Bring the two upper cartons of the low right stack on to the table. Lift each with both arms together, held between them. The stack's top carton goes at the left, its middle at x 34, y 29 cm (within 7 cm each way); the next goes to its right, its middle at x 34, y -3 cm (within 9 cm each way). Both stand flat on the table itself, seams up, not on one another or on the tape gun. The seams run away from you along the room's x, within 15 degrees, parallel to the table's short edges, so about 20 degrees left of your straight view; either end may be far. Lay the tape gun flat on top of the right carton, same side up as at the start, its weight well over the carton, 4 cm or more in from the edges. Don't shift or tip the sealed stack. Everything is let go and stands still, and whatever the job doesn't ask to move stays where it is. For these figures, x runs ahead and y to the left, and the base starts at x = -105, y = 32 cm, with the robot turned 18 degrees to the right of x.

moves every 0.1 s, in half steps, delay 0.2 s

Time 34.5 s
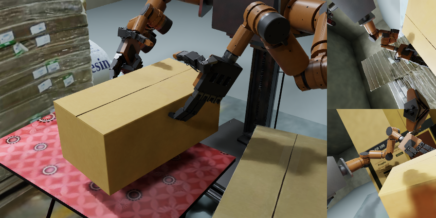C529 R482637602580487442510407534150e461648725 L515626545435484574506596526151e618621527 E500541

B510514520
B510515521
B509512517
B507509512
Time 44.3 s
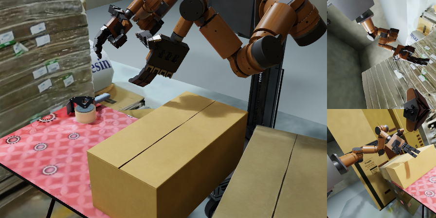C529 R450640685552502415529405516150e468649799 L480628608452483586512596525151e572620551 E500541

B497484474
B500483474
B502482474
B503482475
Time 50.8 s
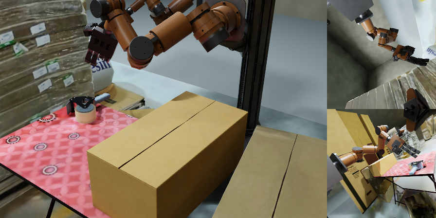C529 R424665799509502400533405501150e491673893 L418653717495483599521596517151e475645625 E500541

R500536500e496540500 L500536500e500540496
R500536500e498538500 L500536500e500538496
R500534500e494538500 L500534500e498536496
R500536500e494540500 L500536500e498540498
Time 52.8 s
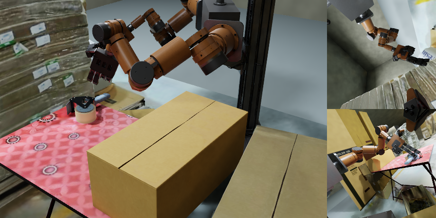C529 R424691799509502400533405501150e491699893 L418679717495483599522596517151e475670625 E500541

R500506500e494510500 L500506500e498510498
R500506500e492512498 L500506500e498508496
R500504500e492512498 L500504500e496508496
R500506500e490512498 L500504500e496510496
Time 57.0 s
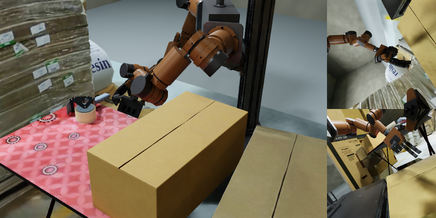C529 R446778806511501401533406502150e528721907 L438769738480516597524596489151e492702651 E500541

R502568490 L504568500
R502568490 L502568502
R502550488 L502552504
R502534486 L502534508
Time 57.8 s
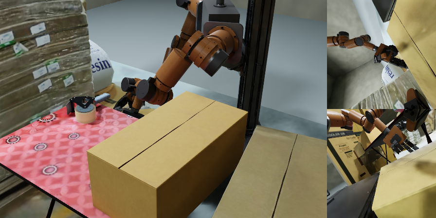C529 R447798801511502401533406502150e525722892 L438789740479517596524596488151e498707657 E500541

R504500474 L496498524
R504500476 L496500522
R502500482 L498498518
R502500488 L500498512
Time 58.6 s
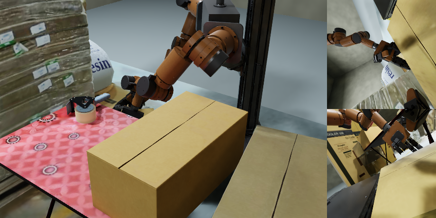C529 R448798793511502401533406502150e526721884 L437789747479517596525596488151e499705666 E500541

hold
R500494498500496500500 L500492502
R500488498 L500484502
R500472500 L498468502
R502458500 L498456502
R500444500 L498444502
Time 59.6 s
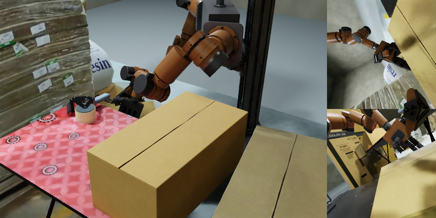C529 R448783793513503401533406501150e527722894 L437773747479517596525596488151e494702662 E500541

R490402498 L486402502
R484396496 L480396502
R478394494 L474392500
R472392494 L470392498
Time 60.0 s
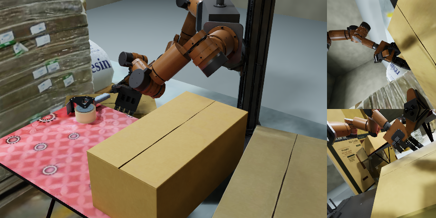C529 R446762793513503401533405501150e525722899 L436753746479517596525596488151e488695660 E500541

R470390494 L466392498e474454518
R466392492 L464392496e476454516
R464394490 L464394494
R466398484 L464396484508502502500
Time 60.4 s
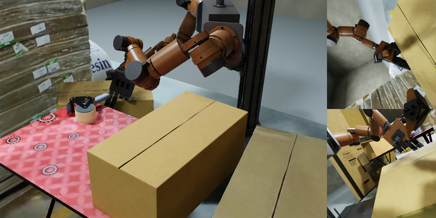C529 R440739792512503401532405501150e518719897 L429730746480518596525596488151e481685661 E500541

R466402480 L466398474512504502500
R468410478 L470408462514504502500
R470416476 L472412458518506504500
R474428476 L476426456518506504500e490498446
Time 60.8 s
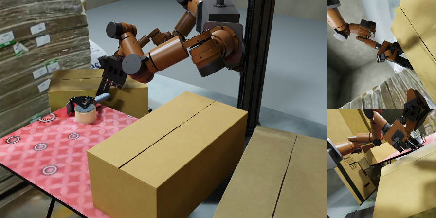C529 R433718790512502401532405502150e507714890 L422708741482511598524597493151e476676658 E500541

R478438476 L480436456518506502500e496504450
R484452480e462466486 L484454464514506502500
R488464484e468470494 L486466470512504502500
R492480492 L494482484508502500500
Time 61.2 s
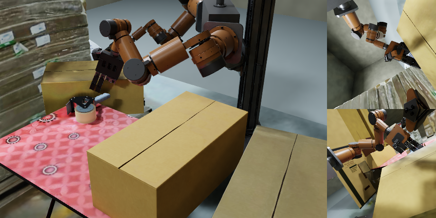C529 R427705785512502401532405502150e499708883 L418693733487499599522597504151e474674647 E500541

R498492496 L498494494
hold
hold
hold
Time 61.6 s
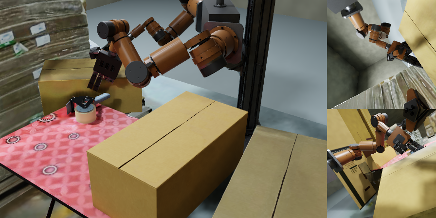C529 R426700782513502401533406502150e494703881 L417689728488493599522597509151e474674642 E500541

hold
R500486500e502488502 L500484500e500486500
R500472500e502474502 L500470500e500472500
R500466500e506464504 L500466500e504468500
R500464500e506460504 L500464502e502464500
R500464498e502464502 L500464502e502464500
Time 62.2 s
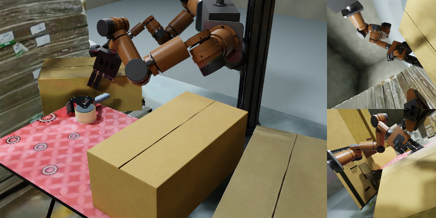C529 R426697782513502401533406503150e494701881 L417685728488493599522597509151e474671642 E500541

R500466498e508462504 L500466500e504466500
R502464500e508460504 L500464500e504462500
R502464500e504464504 L500464502e502464500
R500466498e508462504 L500466502e504466500
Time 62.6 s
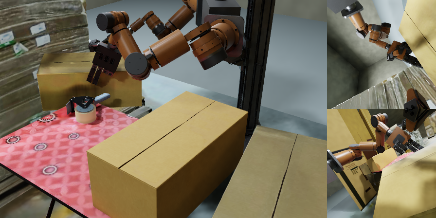C529 R426690782513502401533406502150e494693881 L417678728488493599522597509151e474664641 E500541

R500464500e508460504 L502462500e504462500
R502464500e504462504 L500462500e502464500
R500466498e508460506 L500466502e504466502
R500464500e510458504 L500464502e504464500
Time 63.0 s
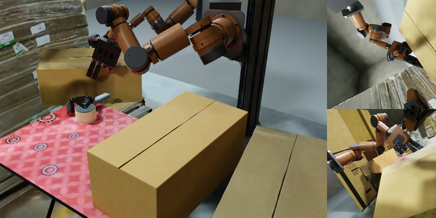C529 R426683782513502401533405502150e494687881 L417671728488493599522597509151e473657641 E500541

R500464500e506462504 L500464500e502464500
R502466498e502464502 L502464500e502464500
R500466498e508464504 L500466500e504466500
R500464500e508460504 L500462502e504462500
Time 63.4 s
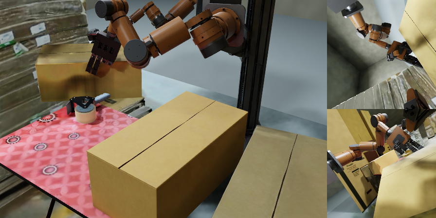C529 R426677783513502401532405502150e494680881 L417665728488493599522597509151e473651642 E500541

R502464500e504462504 L500462502e502464500
R500466500e508462504 L500466500e504466500
R500464500e508460504 L500464500e504464500
R500464498e504462502 L500464502e502464500
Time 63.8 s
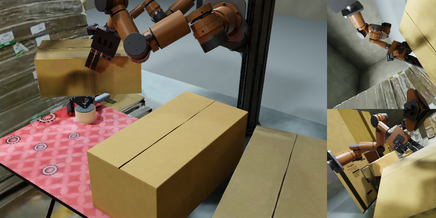C529 R426669782513502401533406502150e494673881 L417657728488493599522597509151e473643642 E500541

R500466498e510460504 L500466502e504466500
R502464500e510458506 L500464500e504464500
R502464500e506462504 L500464500e504464500
R500464500e502464502 L502462502e502464500
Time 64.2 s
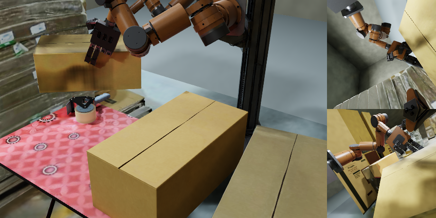C529 R426662782513502401533406502150e494666881 L417650728488493599522597509151e474636641 E500541

R500466498e506462504 L500464502e504466502
R502464498e506460504 L500464500e504464500
R500466500e504464502 L502464500e502464500
R500466500e508462504 L500466502e504466500
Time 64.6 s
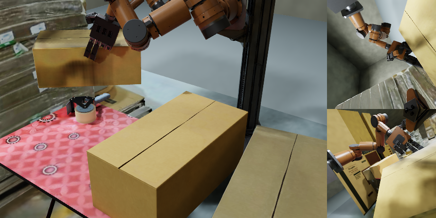C529 R426655782513502401533406503150e494659881 L417644728488493599522597509151e474630642 E500541

R502464500e508458504 L500464502e504462500
R500464498e504462502 L500464500e502464500
R500464498e502464502 L500462500e500464500
R500466498e506464504 L500464500e502466500
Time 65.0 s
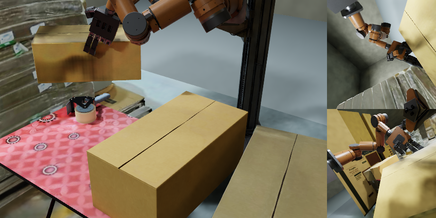C529 R426648783513502401533406502150e494651881 L417636728488493599522597509151e474622641 E500541

R502464500e506462504 L500464502e502464500
R502472500e504472502 L500472502e502472500
R500488500e508484504 L500486500e504488500
R500496500e504492504 L502494500e502494500
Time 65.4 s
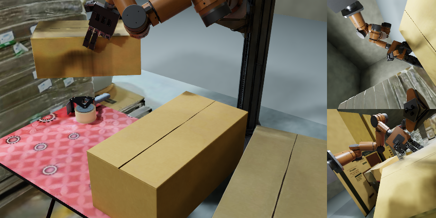C529 R426641782513502401533406502150e494645881 L417629728488493599522597509151e474615641 E500541

Re502498502 Le500500500
Re502500502 Le500498500
Re502500502 Le500498500
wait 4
B499503505
B498508509
B498513514
B497517515
B498520518
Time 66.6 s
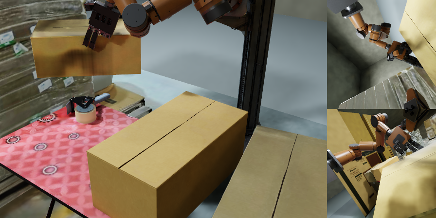C529 R426640782513502401533406502150e494644880 L417629728488493599522597509151e474614641 E500541

B498522520
B498522520
B498522521
B498522521
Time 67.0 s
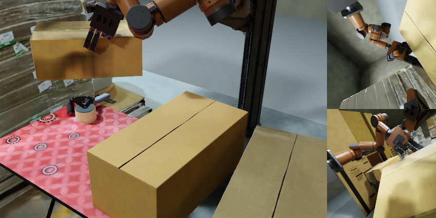C529 R426640775515502401533406503150e493644875 L419629720485493599522597510151e478614635 E500541

B498522521
B499522521
B499522521
B499522521
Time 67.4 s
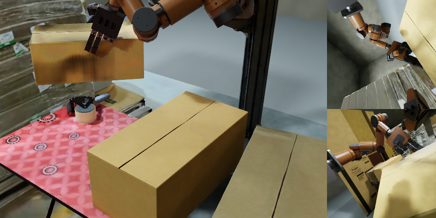C529 R427640763519502402533406504150e490644866 L422629708482493598521597511151e484614625 E500541

B498522521
B498522521
B498522521
B498523522
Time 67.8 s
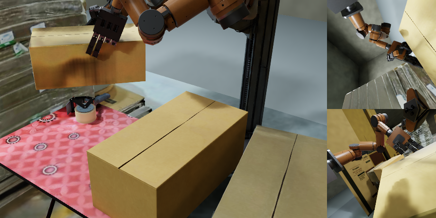C529 R428640753522502402532406506150e487644858 L425629698479493597521597511151e490614617 E500541

B499523522
B499522521
B499522521
B499522521
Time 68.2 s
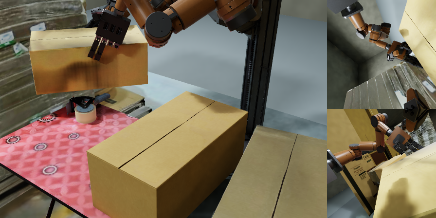C529 R430640744525502403532406506150e486644850 L428629689476493597521597512151e495614610 E500541

B499522521
B498522521
B498522521
B498522521
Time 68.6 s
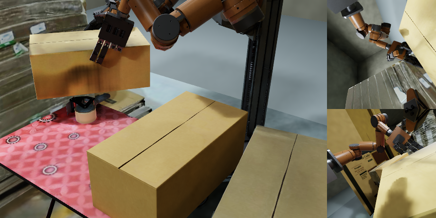C529 R431640732529502404532406508150e483644841 L432629677472493596520597513151e502614601 E500541

B499522522
B499522521
B499522522
B499522521
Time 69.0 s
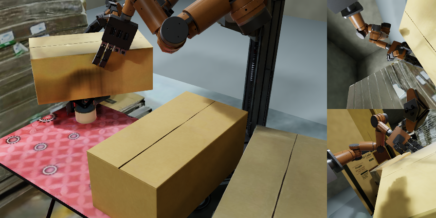C529 R434640722532502405532406509150e482644832 L436629667469493595520597513151e508614593 E500541

B499522521
B499522521
B499522521
B499522521
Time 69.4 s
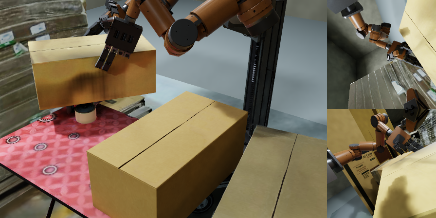C529 R436640713535502406531406510150e481644825 L439629658466493594519597514151e514614587 E500541

B499522522
B499522522
B499522522
B498522521
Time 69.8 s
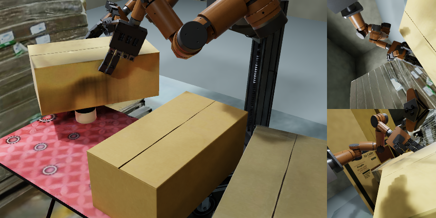C529 R438640703538502407531406511150e480644816 L444629649463493593519597515151e521614579 E500541

B498522521
B499522521
B499522521
B499522521
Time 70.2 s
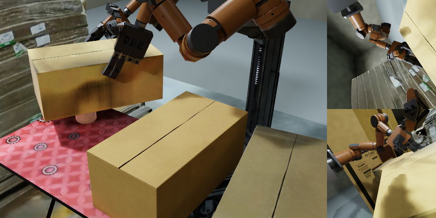C529 R442640692541502409531406512150e479644807 L449629638459493591518597515151e529614571 E500541

B499522521
B499522521
B499521521
B499521521
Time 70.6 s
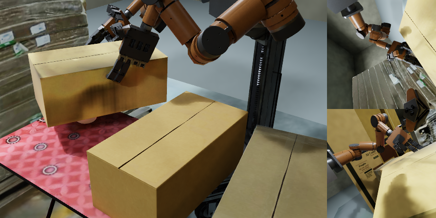C529 R445640682544502410530406513150e478644798 L455629628456493590518597516151e537614565 E500541

B499521521
B499522522
B499522521
B499522521
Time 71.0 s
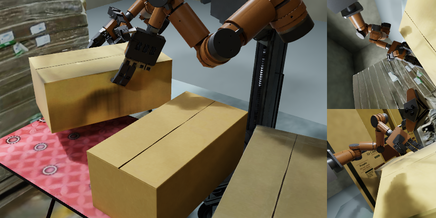C529 R449640673547502412530406514150e478644789 L460629619454493588517597516151e544614558 E500541

B499522522
B499522521
B499521521
B499521521
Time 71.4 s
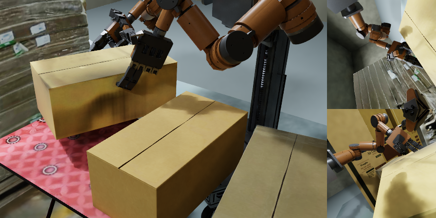C529 R453640664550502413529406515150e478644782 L465629611451493587517597517151e551614553 E500541

B499521521
B499522521
B500517517
B501512512
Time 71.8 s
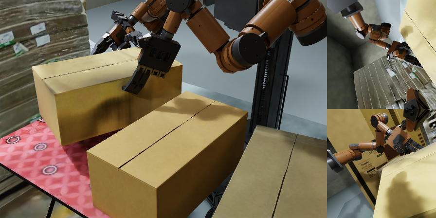C529 R457640654553502415529406516150e479644772 L472629601448493585516597518151e560614546 E500541

B502507508
B502504505
hold
hold
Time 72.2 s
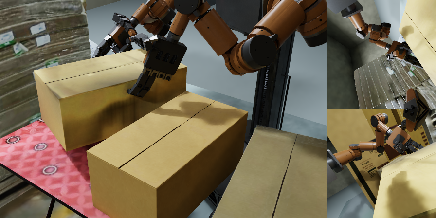C529 R461640647555502417528406517150e479644766 L477629595445493584516597518151e566614542 E500541

hold
hold
hold
R488508496498498499500 L489508499496498500500
R475516492496496498500 L477518497494496499500
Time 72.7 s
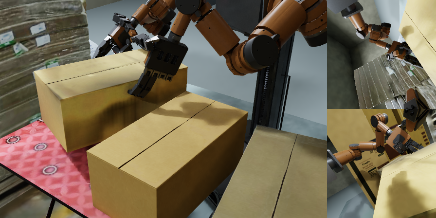C529 R461640647556502417528406517150e478644766 L477629594445493583515597518151e567614542 E500541

R453534487496488498500 L462536494494490495500
R435548483495482497500 L451550491490484493500
R426556483496484496500 L449556494488484492500
R427560481497482496500 L447562493489484490500
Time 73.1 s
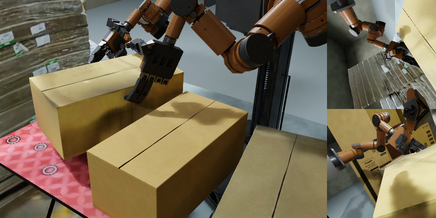C529 R454646643562498422525406522150e475644769 L471635592439499579517598514151e565614546 E500541

R442556486497486496500 L460560495492490494500
R458550490497492496500 L471556499496494496500e493518544
R480542495 L487546500e500526531
R496536500 L500536504
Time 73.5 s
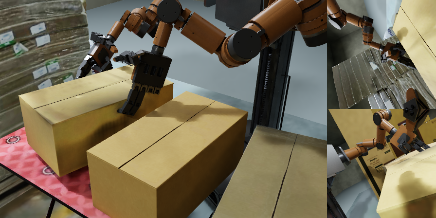C529 R440659640571495430520406527150e471642772 L460648589432509573521597508151e561613556 E500541

R502526501 L500524500
R502516501 L500516500
R501512498 L499512502
R501510498 L501510503
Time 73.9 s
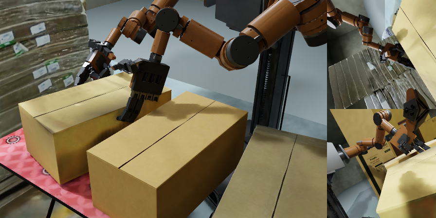C529 R439665639572494431519406528150e472642772 L459655590431509572522597508151e561617559 E500541

R502504501
hold
Le500508509
Le500508509
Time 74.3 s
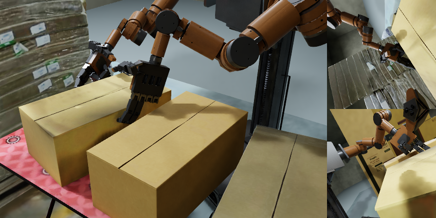C529 R439667639572494431519406528150e472643772 L459657590431509572522597508151e562619560 E500541

hold
hold
hold
R495500506 L504498496
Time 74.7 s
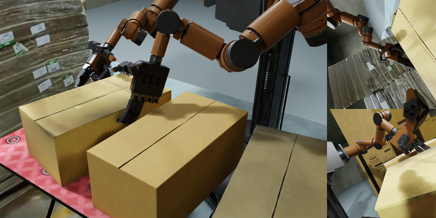C529 R439667639572494431519406528150e472643772 L459657590431509572522597508151e562620560 E500541

R489500512 L509498491
R480498521 L513500484
R475498528 L517500480
R471500535502502501500 L518496478
R471500539 L517492480
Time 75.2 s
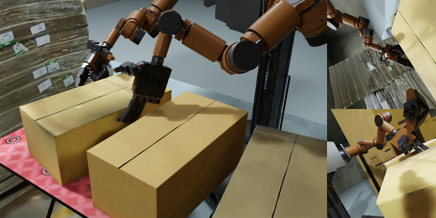C529 R437667642572494431519406528150e471643774 L461657588431509572522597508151e563621558 E500541

R477500542 L511472488
R481502542501500503500 L503454495
R479510554505496512500 L498438499
R475516566509492518500 L498428499
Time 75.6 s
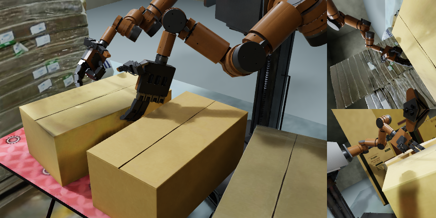C529 R431667650572495431520406527150e468643781 L465655584431509572522597508151e565621554 E500541

R473522576513490527500 L498428499
R472526582517488533500 L499430497
R472532582520486539500 L497450492502504505500e496490498
R473536580522484545500 L497468485502508510500e507514486
